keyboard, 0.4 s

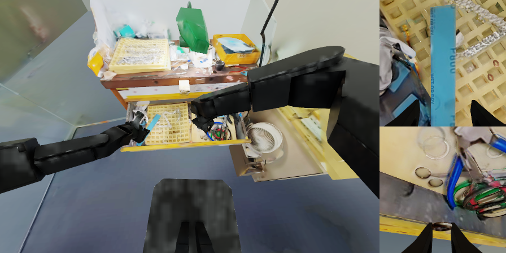R 88 480 268, 26 94 -20, 83 -11 55, 17. L -245 498 285, 19 76 62, 88 16 -46, 48. Base. Camera 568, 0 85 52, 100 0 0

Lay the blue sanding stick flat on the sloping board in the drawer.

R> x4 L> d1 f25 w18 i1 z2
